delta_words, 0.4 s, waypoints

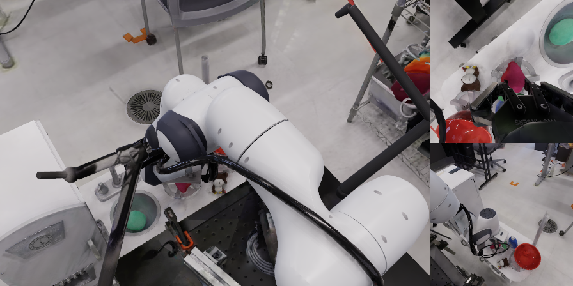R -104 1254 714, 1 100 -1, -100 1 3, 40. Camera 1304, 0 82 57, 100 0 0

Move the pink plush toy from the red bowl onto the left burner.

R down 10 away 4 cw 1 close 40
